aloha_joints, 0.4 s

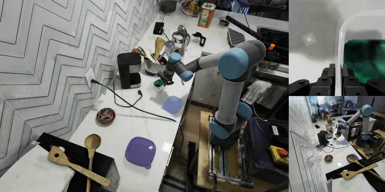R joints -213 -76 122 -146 -88 -101, 511 -156 85, 17 -6 -98, 92 -35 18, 6. Camera 314 770 1093, 23 -59 -78, -93 -37 1
[-3.710, -1.330, 2.136, -2.556, -1.532, -1.769, 0.08]

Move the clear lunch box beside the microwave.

[-3.712, -1.336, 2.130, -2.556, -1.532, -1.771, 0.00]
